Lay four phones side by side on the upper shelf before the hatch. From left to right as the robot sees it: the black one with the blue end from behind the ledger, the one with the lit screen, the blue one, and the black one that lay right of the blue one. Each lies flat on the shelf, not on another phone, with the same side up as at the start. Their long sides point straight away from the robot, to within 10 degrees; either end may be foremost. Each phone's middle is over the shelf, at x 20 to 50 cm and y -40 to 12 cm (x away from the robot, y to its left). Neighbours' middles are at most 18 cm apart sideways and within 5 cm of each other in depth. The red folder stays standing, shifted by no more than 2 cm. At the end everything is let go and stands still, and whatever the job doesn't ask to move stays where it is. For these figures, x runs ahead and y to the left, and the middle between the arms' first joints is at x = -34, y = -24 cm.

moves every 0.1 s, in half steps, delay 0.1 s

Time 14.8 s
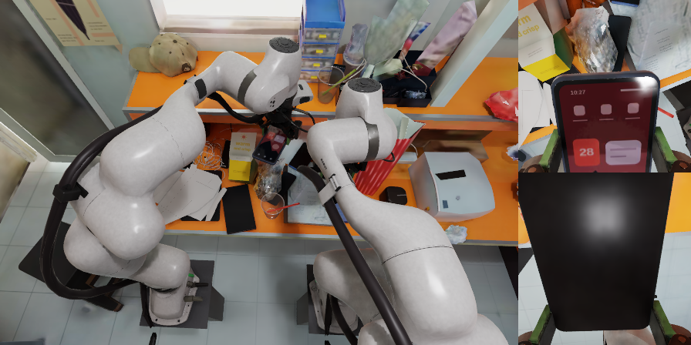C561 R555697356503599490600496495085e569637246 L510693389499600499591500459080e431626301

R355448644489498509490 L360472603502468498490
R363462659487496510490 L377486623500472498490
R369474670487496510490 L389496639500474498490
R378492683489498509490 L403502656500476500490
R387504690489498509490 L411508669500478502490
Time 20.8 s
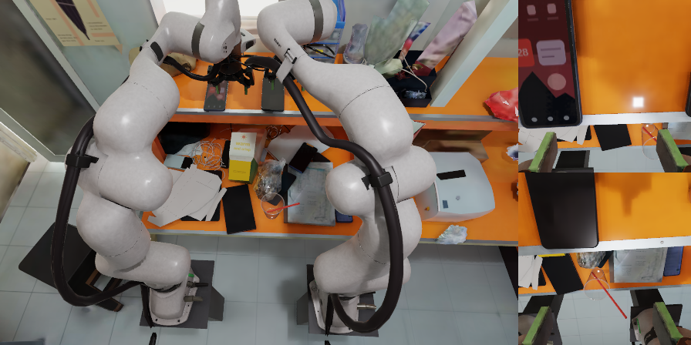C561 R524672420499600493600501495091e561630315 L478688429500600504600501496090e428629318

R649428418528496498500 L582516322508496499500
R647436423532496498500 L583520328508496497500
R648440425534496498500 L588532337508496497500
R646442427536496497500 L593544347508496497500
R642444431536496497500 L599564364508494499500
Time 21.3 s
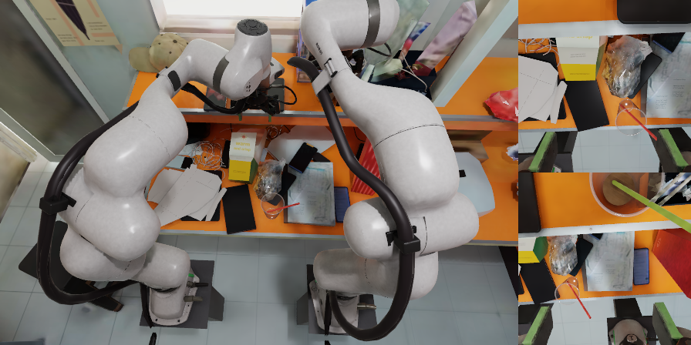C561 R552654410500599512600500495091e567625290 L498688400500600507600500496090e428625298

R641444433536496497500 L605578376508492499500
R618456443530496496500 L610594395506492499500
R597466453526496497500 L611604409504492499500
R557488471516496496500 L614614427504492499500
R526504485507496495500 L617620441502492500500
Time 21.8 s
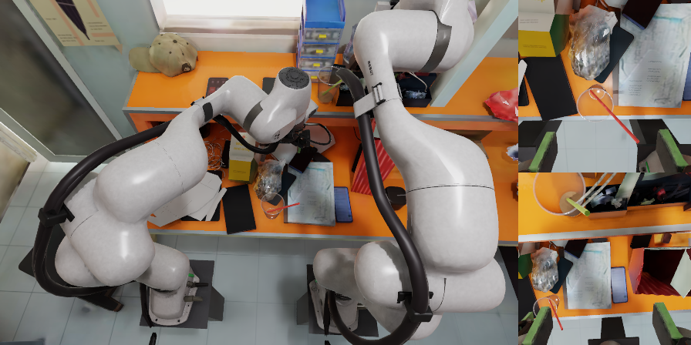C561 R576641400500595532600502495091e569626270 L521701378500599512600500499090e431625292

R507514495501496496500 L622624446502492500500
R500516502499496496500 L626626447500492500500
R500514502499496496500 L628624447500492500500
R500510502501496496500 L634622444498492498500
R500510502501496496500 L634622444496494499485
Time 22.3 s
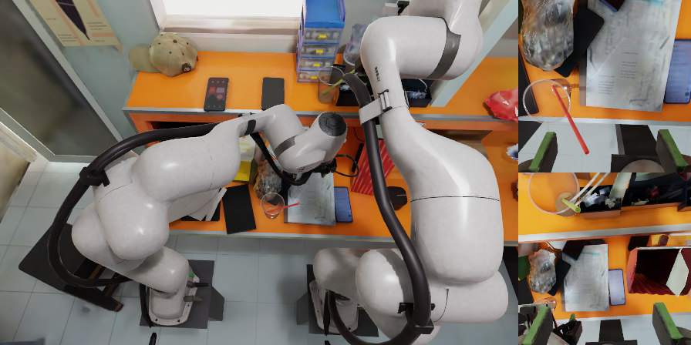C561 R578641398500594534600502495091e569627267 L543722367499599515600501504090e439628306

R500508500501496496500 L634624444494494497485
R502508500499496496500 L632628443490496497470
R502508498499496496500 L628632443490496497480
R502508498499496496500 L622636446488496498460
R502508498499496496500 L620638446488498498465
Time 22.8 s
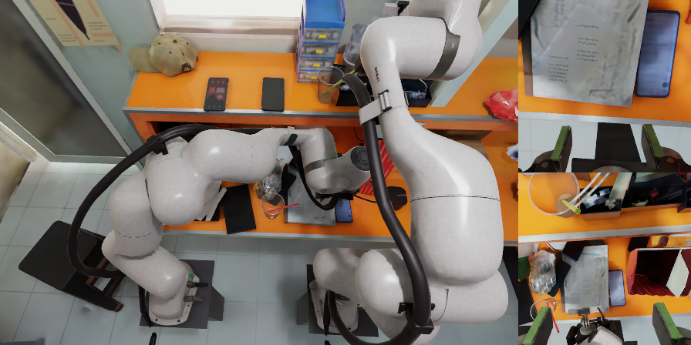C561 R578641399500594534600502495091e569627267 L566745355499599512600501507063e455640324

R502508498499496496500 L614640449488498498460
R502508498499496496500 L611638451488500498461
R502508498 L592634462490500497461
R502506500 L573630472492500497471
R500502500 L551614487496500497480
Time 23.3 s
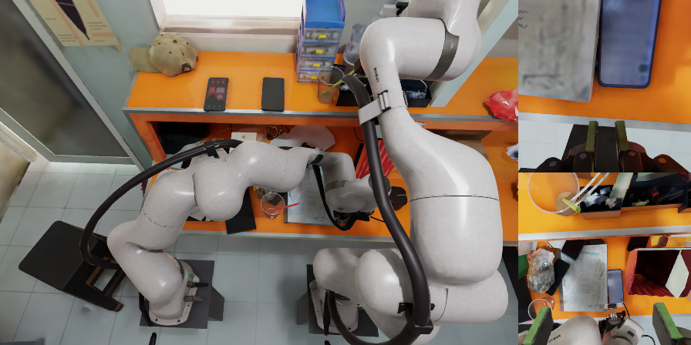C561 R578642399500594534600501496091e569627267 L583771345498600505600502507016e473659331

L534598498498500496489
L523558503
L517522504
L514498502
L512486502
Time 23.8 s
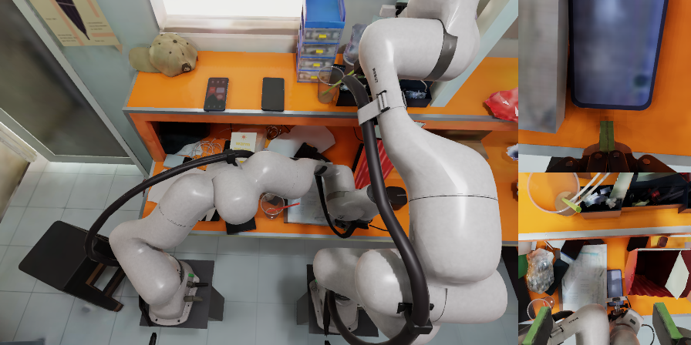C561 R578642399500594534600501497091e569627267 L587788344498600502600502508000e481670333

L508486499
L506490499
L504490498
L502492498
L502492498
L502492498
L502492500
L502492500
L502492500
L502492500
L502492500
L500492500
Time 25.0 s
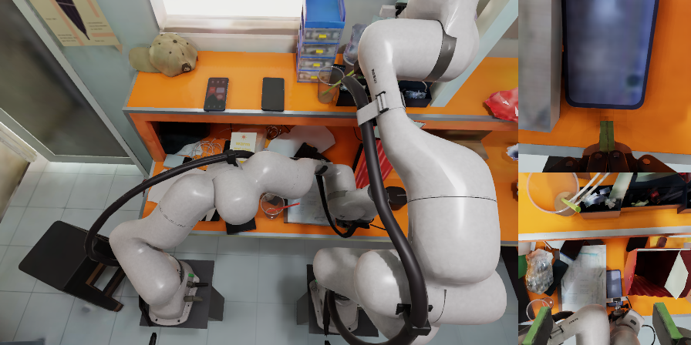C561 R578642399501594534600500497091e568627267 L589787344499600503600501508000e481671333

L498492500
L496492501
L496494501
L496494501
L496494501
L494496501
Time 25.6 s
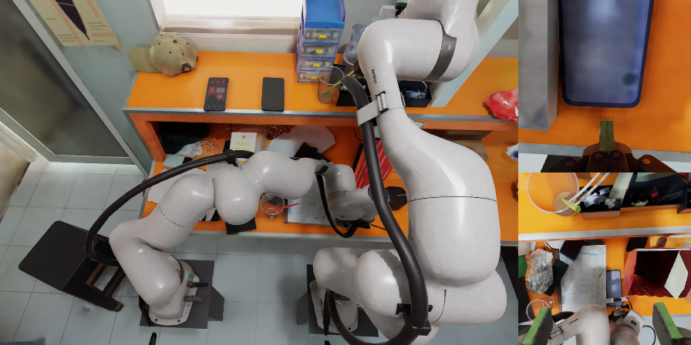C561 R578642399501594534600500497091e568627267 L589787344500600503600500507000e481670333

L494496501
L494498501
L496504501
L498510500502502502500
L500516500502504500500
L502520500500506500500
L502518500
L502516500
L503514508
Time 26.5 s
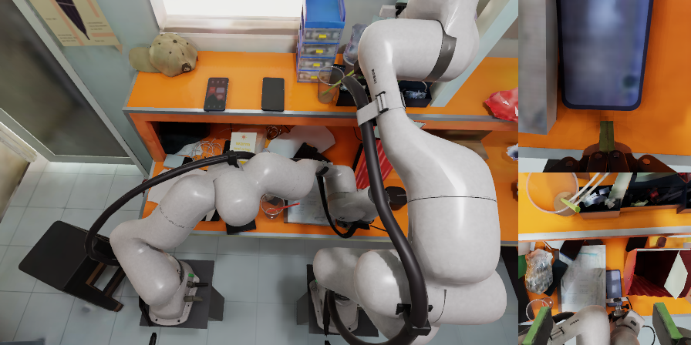C561 R578642399501594534600500497091e568627267 L589788344499600504600500506000e481671332

L506512515
L510510519
L515510520
L520512518
L522512515
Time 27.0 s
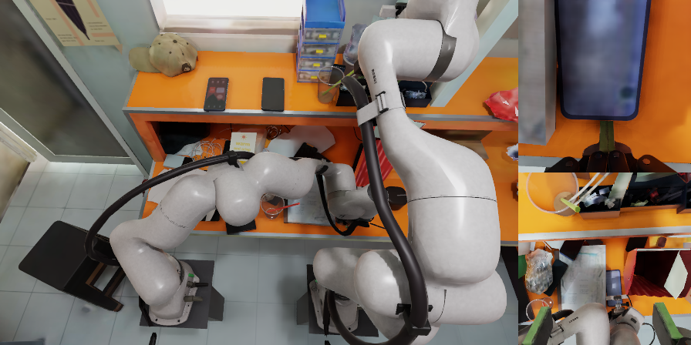C561 R578642399501594534600500497091e568627267 L590788347500600505600500506000e482671333

L524514515
L524514513
L515516510497502504500
L509518505497502504500
L499506496501504506527
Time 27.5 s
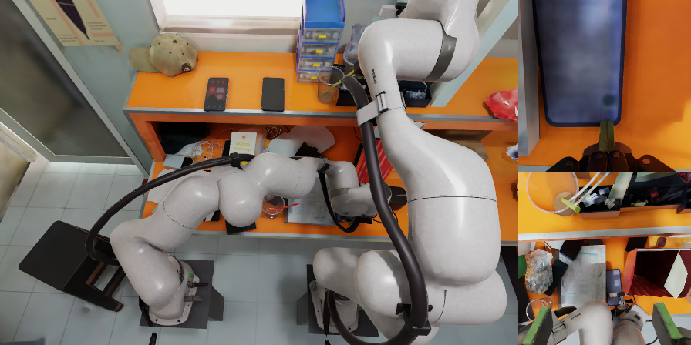C561 R578642399501594534600500497091e568627267 L594787350502600506600498506000e483674333

L495492491507504507527
L488490502511506507540
L482486514513504506538
L478486529513502506540
L474488534511500507540
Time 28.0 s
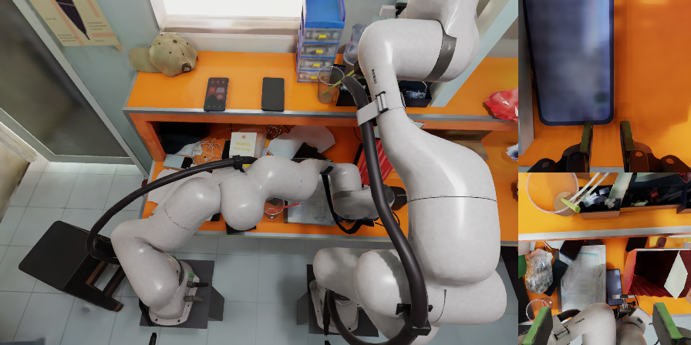C561 R578642399501594534600500497091e568627267 L595786350502599510600497503034e484674331

L472492532509500507532
L472496520505500507523
L474498513505500505534
L475498511505502505526
L474496513505502505517
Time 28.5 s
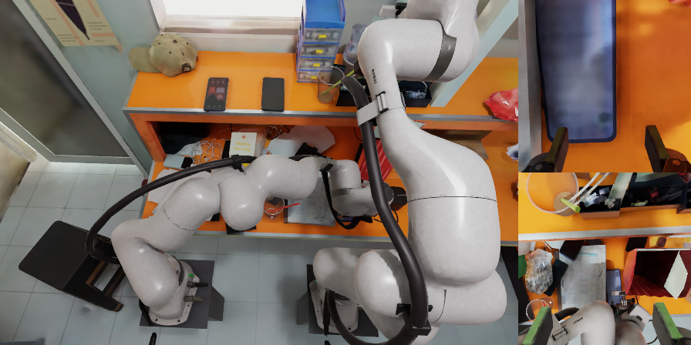C561 R578642399501594534600500497091e568627267 L594785355502599515600498502078e484673331

L474496515505502505508
L475496513505502505500
L479498507
L480498501
L479500497
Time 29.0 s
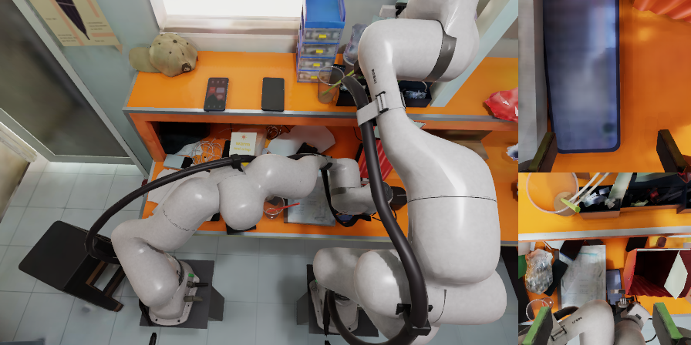C561 R578642399501594534600500497091e568627267 L593785358501598518600498502091e483673331

L479500497
L480500499
L482500498
L482500498
L482500498
L482500498
L482498498
L484498498
L486498498
L490498497
L490498497
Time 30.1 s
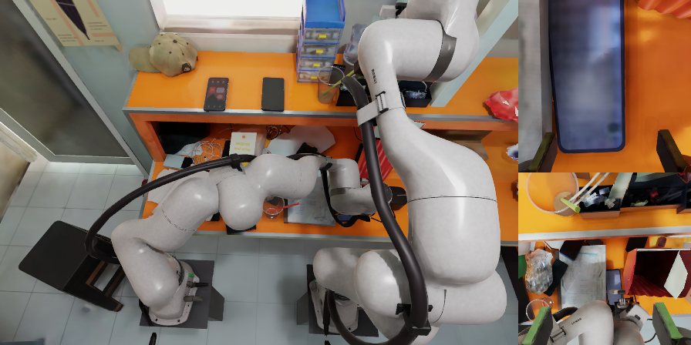C561 R578642399501594534600500497091e568627267 L592785358500598518600499501091e483672331

L492500499
L492500499
L492500499
L492500499
L492500499
L494500499
L494498499
L496498499
L496498499
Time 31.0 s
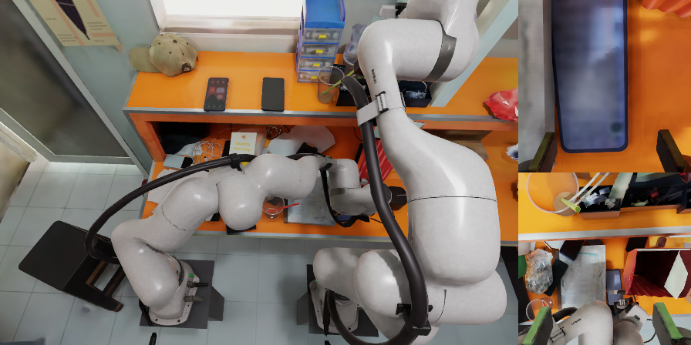C561 R578642399501594534600500497091e568627267 L591785358500598518600500501091e483671330

L496498499
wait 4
L493506495496500501500
L491512491
L491518491494502501500
L495520491
L501520492
L505520493
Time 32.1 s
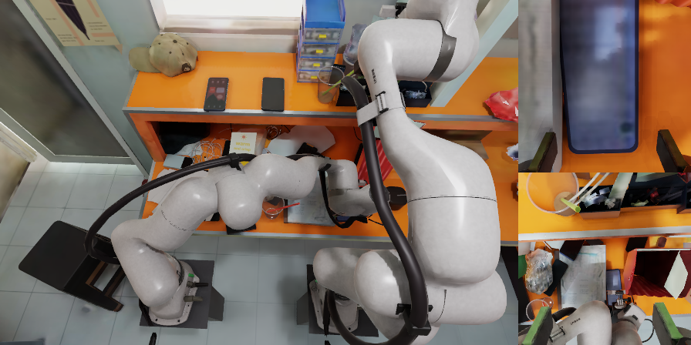C561 R578642399501594534600500497091e568627267 L589787357498598518600502501091e483671331

L509524495496500497500
L512528496495500495500
L514524496495500495500
L516522496495500495500
L518518496495500495500
